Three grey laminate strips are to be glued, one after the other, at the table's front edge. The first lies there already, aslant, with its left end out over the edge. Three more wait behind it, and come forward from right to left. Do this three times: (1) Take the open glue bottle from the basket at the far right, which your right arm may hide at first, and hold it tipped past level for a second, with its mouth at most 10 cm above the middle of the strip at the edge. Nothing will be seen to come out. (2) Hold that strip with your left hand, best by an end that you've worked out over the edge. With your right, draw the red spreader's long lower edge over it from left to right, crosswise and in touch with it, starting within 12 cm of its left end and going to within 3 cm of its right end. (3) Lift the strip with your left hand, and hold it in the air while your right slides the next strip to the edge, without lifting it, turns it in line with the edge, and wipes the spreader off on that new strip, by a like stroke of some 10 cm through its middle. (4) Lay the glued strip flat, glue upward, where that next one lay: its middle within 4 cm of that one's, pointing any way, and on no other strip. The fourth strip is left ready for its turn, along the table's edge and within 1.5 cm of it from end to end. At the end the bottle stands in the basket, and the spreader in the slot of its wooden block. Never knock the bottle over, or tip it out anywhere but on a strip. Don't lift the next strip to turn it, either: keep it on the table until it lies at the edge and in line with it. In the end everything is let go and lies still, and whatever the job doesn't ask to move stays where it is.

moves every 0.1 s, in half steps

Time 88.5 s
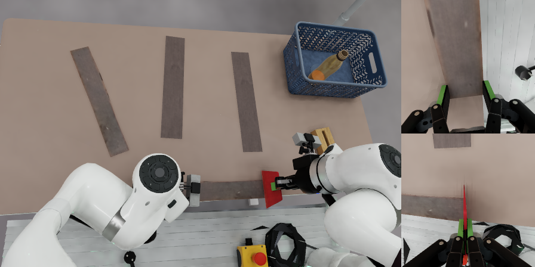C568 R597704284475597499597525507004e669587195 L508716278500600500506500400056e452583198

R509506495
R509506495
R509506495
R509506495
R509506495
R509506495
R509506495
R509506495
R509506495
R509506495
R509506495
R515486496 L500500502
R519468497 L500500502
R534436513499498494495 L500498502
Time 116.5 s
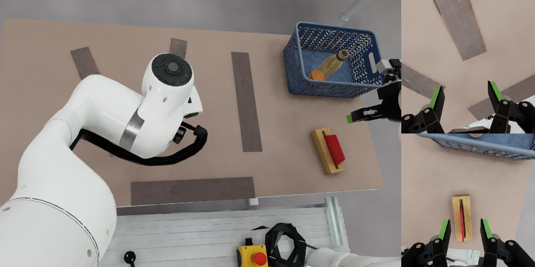C568 R650673335497598521598499518057e657583204 L507696314499600500590501456073e461583215

R496504641544514506535 L451492448500552498500
R496502637544514506525 L449492448500552498500
R495494618538512505516 L447492450500550498500
R495496600532510505506 L449492448500550498500
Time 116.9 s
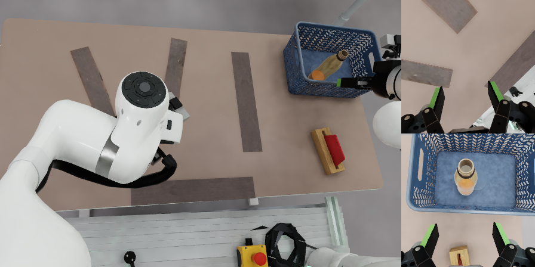C568 R649673362496587549600500508087e656581219 L497694304499600500566501425073e458583200

R496498568522506503500 L449492448500552498500
R497498546516504502500 L447494448500552498500
R497498518508502501500 L447494450500550498500
R499496504 L447492450500550500500
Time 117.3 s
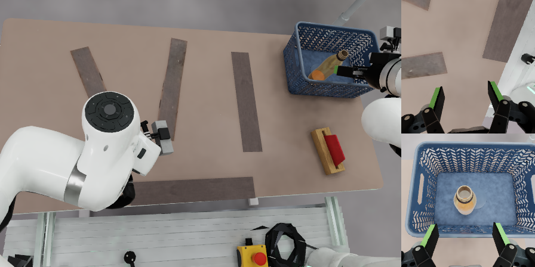C568 R648673370496582557600500506087e656580226 L486693294500600500533500405073e451587186

L456492457500542500500
L463494464500536498500
L475498476500526498500
L480500483500516500500
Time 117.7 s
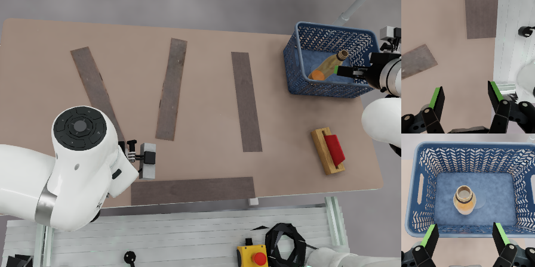C568 R648673370496582557600500506087e656580226 L479692287500600500510500400073e446590177

L493500491500508500500
L497500495
hold
hold
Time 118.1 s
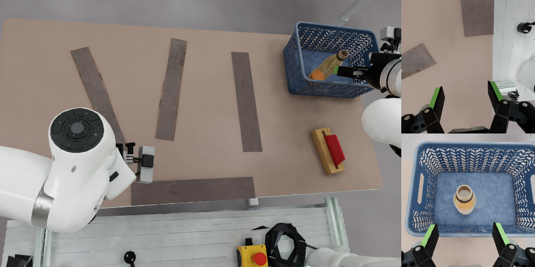C568 R649673370496582557600500506087e656580225 L478691287500600500508500400073e445591176

hold
hold
hold
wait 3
R498510512502500500500
